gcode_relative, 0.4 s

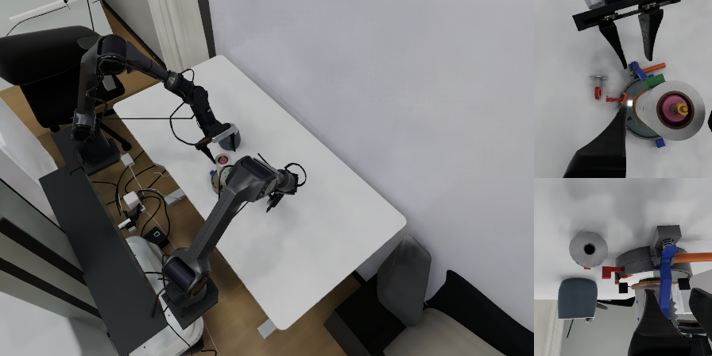R 343 -65 74, -23 72 -65, -96 -30 1, 36. L 321 30 166, 1 -53 -85, -100 -1 -1, 76. Camera -2 -611 1095, 34 43 -84, 78 -62 0

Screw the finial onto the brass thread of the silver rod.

T1 G91 G1 X56.8 Y11.1 Z-1.7 A-19.7 B-5.9 C-13.1 S62.8
T2 G91 G1 X1.2 Y3.9 Z6.7 A0.0 B0.0 C0.0 S77.5
